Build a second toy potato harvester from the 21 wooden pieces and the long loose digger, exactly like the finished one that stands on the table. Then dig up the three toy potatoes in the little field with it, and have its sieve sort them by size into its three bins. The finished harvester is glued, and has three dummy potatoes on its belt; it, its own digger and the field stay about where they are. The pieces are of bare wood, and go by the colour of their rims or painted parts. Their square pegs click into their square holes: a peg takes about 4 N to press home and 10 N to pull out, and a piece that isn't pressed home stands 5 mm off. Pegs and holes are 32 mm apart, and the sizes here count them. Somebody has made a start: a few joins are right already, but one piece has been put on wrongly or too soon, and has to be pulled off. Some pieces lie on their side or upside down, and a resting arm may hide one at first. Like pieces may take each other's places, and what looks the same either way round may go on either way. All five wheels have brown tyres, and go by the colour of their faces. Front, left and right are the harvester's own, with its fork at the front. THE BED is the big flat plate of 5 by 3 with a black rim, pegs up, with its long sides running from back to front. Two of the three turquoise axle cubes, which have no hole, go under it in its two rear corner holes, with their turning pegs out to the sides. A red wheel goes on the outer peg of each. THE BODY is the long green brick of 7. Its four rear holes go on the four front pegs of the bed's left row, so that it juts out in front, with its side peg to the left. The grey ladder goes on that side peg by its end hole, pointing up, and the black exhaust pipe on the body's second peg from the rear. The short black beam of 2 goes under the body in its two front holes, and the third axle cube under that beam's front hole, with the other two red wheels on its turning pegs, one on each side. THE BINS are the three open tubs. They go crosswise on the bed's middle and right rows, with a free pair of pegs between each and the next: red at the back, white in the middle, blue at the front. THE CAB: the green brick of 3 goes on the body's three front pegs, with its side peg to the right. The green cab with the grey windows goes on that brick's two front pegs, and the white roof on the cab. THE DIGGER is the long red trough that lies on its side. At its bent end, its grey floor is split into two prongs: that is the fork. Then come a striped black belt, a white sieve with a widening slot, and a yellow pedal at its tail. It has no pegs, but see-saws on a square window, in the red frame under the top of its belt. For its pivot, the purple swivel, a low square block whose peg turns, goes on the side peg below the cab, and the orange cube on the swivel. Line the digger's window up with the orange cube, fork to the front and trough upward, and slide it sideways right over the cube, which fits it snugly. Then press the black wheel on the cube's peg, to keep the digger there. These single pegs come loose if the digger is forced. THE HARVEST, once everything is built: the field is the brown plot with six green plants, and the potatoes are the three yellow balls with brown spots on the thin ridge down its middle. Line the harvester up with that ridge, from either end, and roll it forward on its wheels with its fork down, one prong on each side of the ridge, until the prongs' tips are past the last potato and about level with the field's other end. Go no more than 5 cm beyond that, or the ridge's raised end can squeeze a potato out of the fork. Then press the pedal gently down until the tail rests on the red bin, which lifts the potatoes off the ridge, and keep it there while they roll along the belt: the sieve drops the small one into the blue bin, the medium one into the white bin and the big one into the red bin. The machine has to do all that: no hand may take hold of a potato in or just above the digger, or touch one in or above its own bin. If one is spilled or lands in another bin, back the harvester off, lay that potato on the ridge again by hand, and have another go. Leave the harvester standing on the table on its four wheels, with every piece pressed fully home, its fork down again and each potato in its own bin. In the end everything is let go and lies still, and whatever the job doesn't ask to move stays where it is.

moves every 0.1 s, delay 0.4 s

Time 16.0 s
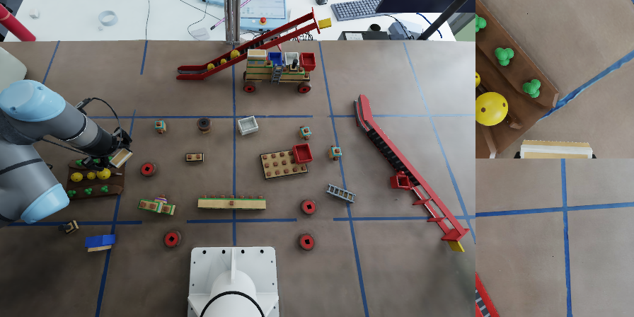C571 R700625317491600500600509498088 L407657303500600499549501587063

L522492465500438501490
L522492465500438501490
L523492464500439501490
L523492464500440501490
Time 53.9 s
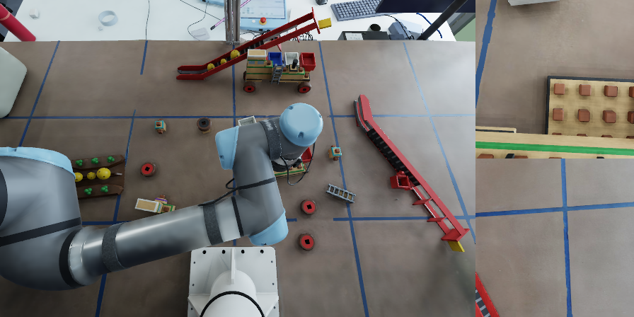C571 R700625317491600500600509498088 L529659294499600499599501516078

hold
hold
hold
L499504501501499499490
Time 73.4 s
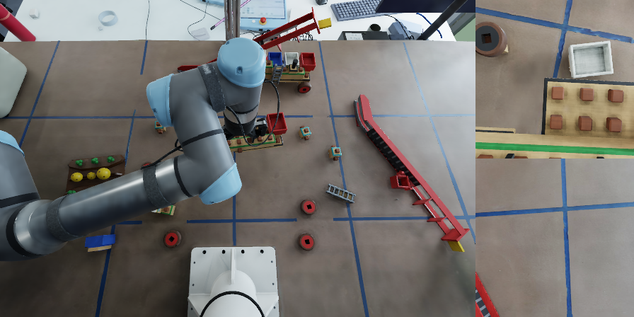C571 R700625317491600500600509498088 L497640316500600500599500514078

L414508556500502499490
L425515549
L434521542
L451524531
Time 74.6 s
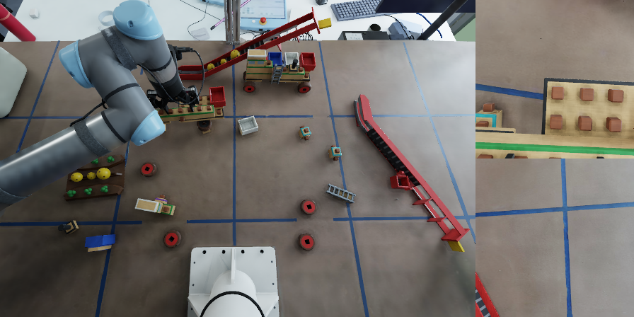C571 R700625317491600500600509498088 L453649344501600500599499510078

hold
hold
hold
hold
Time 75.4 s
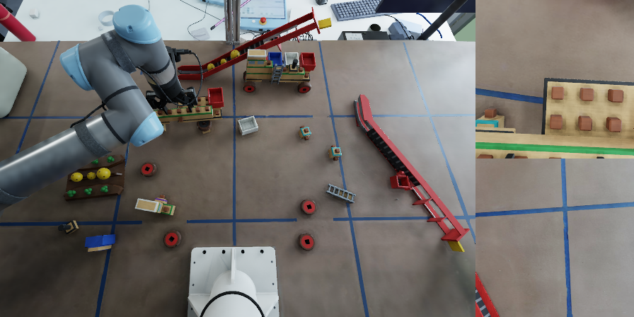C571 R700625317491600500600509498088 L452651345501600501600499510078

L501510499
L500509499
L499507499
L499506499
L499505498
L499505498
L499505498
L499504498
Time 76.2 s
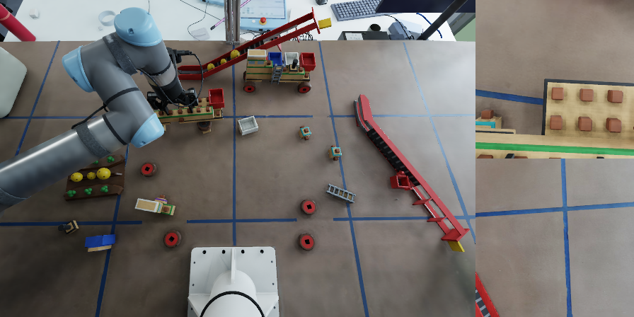C571 R700625317491600500600509498088 L452652345501600501600499510078

L499504498
L499504498
L498505498
L498506497
L498507497
L498508497
L498508497
L500500500500500500490
hold
L499499500
L499498500
L499497500
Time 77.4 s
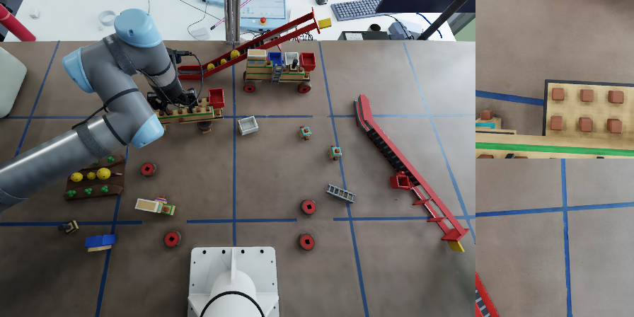C571 R700625317491600500600509498088 L452652345501600501600499510078

L499498500
L499498500
hold
L499491501
L499483501499500501490
L499488501
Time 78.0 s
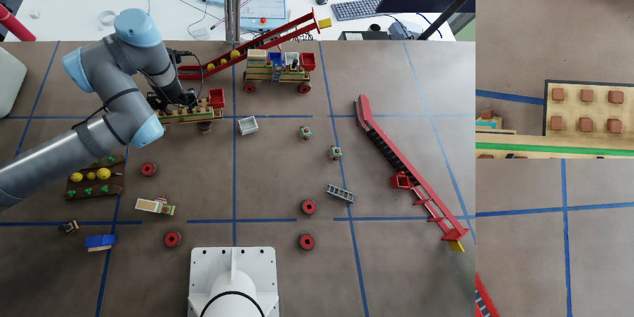C571 R700625317491600500600509498088 L452652345501600501600499510078

L500494501
L502498501
hold
hold
hold
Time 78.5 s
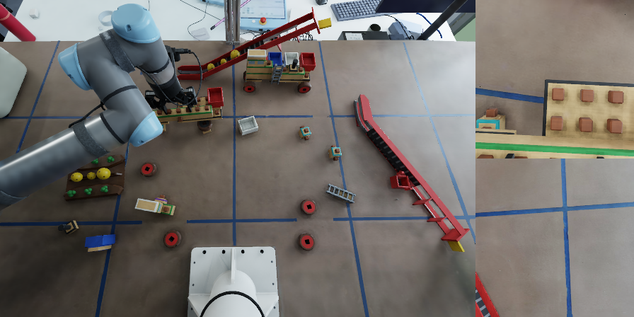C571 R700625317491600500600509498088 L451650345500600501600500510078

hold
hold
hold
hold
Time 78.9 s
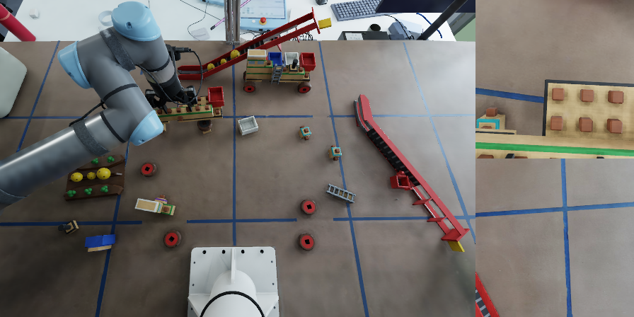C571 R700625317491600500600509498088 L452649345500600500600500510078

hold
L500504499502501501490
L500508499504501502490
L500511499504501502490
L499512498504500502490
L499509498503500501490
L499506498
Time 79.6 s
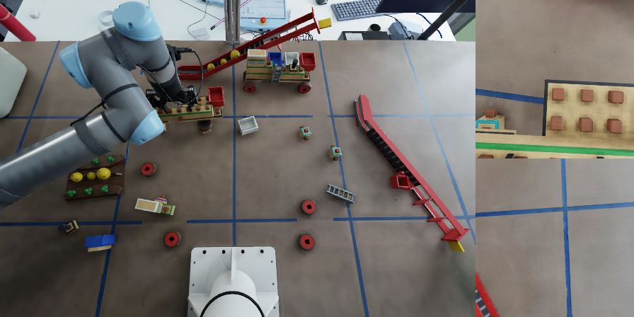C571 R700625317491600500600509498088 L452650345500600501600500509078

L499504498
L499504497
L499504497
L499504496
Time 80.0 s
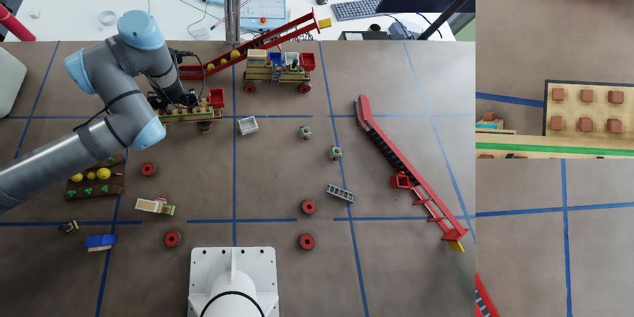C571 R700625317491600500600509498088 L452652346499600505600501509078

L499504496
L499504496
L499504496
L499503496
L499504495
L499505495
L499506494
L499507494
L499507494
L500500500500500500490
hold
L499499500
L499498500
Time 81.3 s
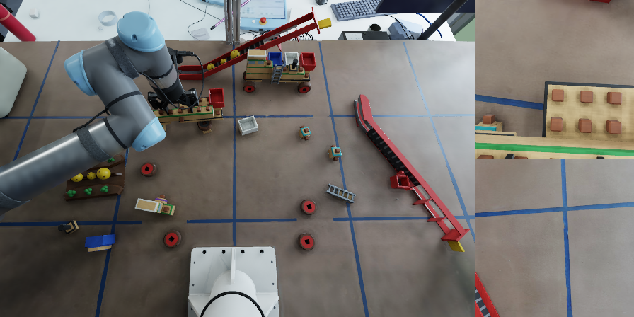C571 R700625317491600500600509498088 L452652346499600506600501509078

L499498499
L498497499
L498497499
L498489499
L498481499499500501490
L498486499
L498493498499500502490
L500498498
hold
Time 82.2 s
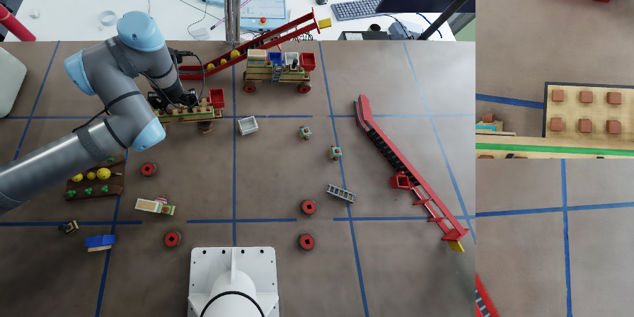C571 R700625317491600500600509498088 L452651346499600505600501509078

hold
hold
hold
hold
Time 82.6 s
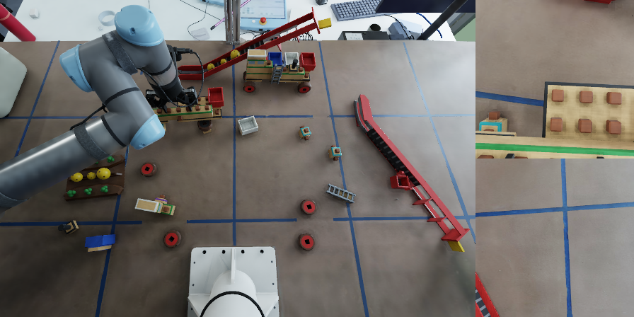C571 R700625317491600500600509498088 L451649345497600505600502509078

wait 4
L501502501502500499490
L501506502505500499490
L502508502505500499490
L501510501505500499490
L500508501504500499490
L500506500
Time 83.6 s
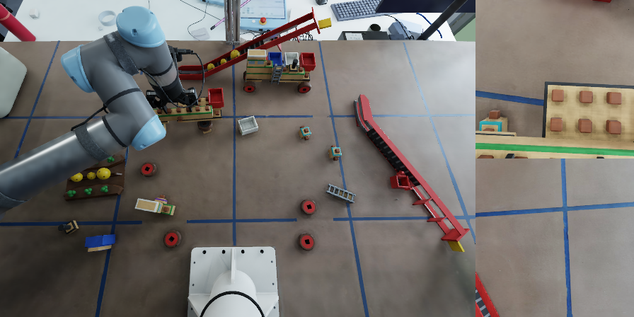C571 R700625317491600500600509498088 L452649345497600505600503509078

L500504500
L499502500
L499502499
L499502499
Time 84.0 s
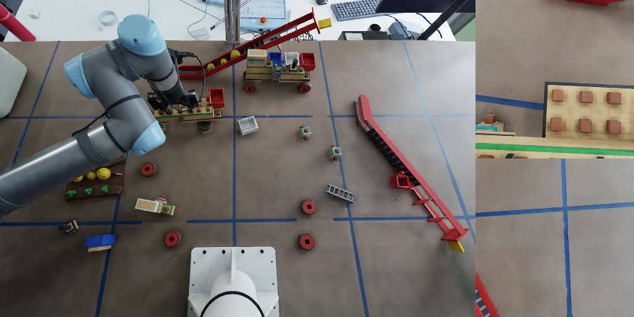C571 R700625317491600500600509498088 L452652345498600509600501509078

L499502499
L499502499
L499502499
L499502499
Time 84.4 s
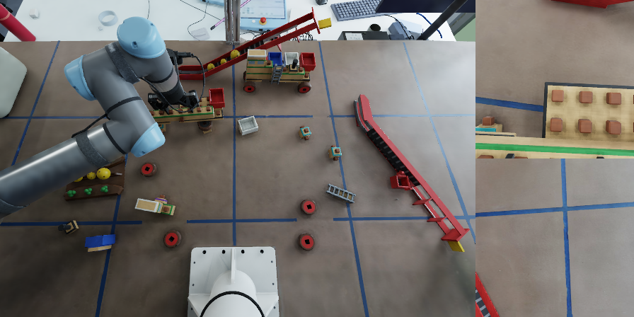C571 R700625317491600500600509498088 L452652346498599510600501509078

L499503498
L498503498
L498504497
L498505497
L498505497
L500500500
hold
L500499500
L499498500
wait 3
L499490500
L499481501
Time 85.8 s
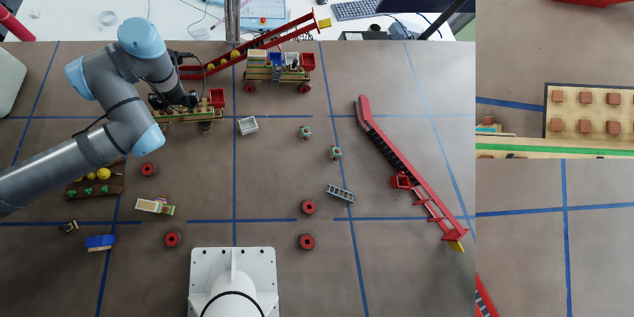C571 R700625317491600500600509498088 L452652346498599510600501509078

L499486501500500501490
L499494500
hold
hold
hold
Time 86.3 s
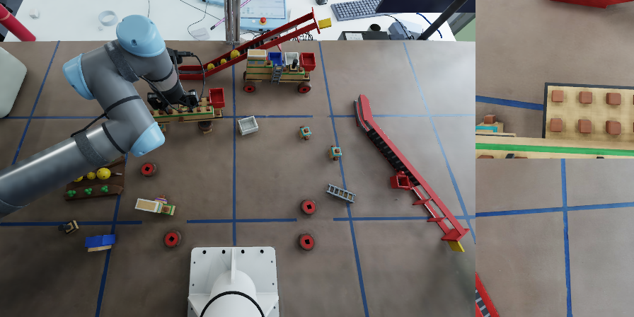C571 R700625317491600500600509498088 L452649345498599510600501509078

hold
hold
L501505500501500500490
L501508500503500500490
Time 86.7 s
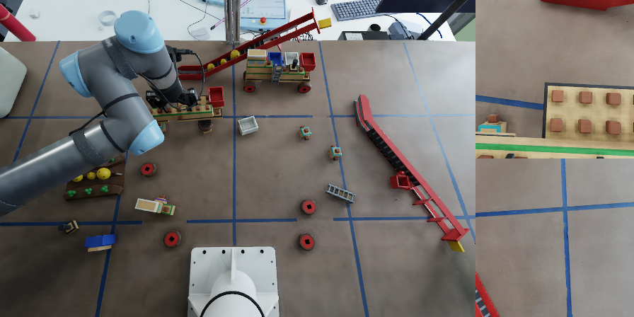C571 R700625317491600500600509498088 L452649345497599510600502509078

L501510500
L500511500
L499509500
L499507500
L498504500
L498503500
L498503499
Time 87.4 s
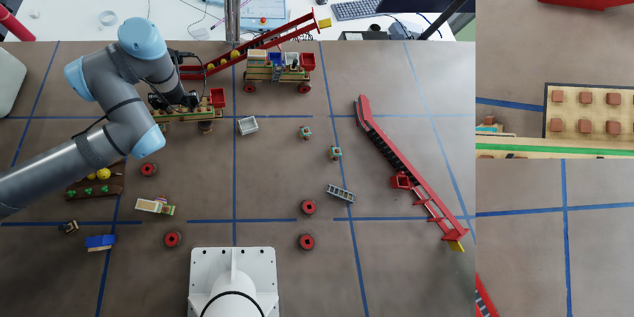C571 R700625317491600500600509498088 L453651346497599512600502509078

L498503499
L498503498
L498503498
L498503498
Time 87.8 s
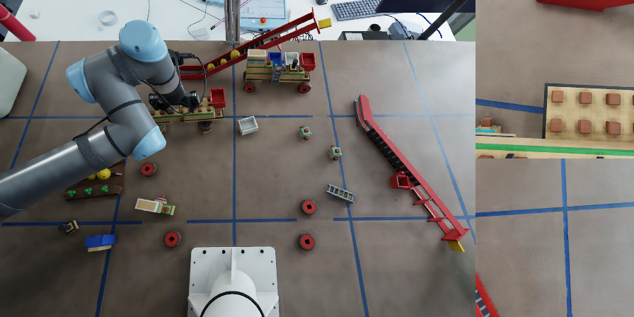C571 R700625317491600500600509498088 L453651346497599513600501509078

L498503498
L497503498
L497504497
L496505497
L496505497
L496505497
L500500500500500500490
hold
L500499500
L499498500
L499497499
L499498499
L498488499
L498479499499500501490
L498484498
L497492499
L498497500
